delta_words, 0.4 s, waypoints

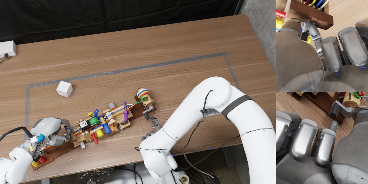R 59 1032 402, -43 12 89, 0 -99 14, 32, tips -63 -142 233, -60 -183 233, -30 -145 134, -9 -147 131, 10 -153 122. L -272 1008 343, 37 93 7, -19 0 98, 0, tips -53 164 216, -54 171 219, -30 153 127, -9 155 123, 10 160 115. Camera 1131, 0 88 47, 100 0 0

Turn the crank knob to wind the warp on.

R left 6 down 18 away 17 tipaway 4 ccw 2 tipright 2 open 3t500500500i500500500m500500500r500500500 Lt500500500i500500500r500500500
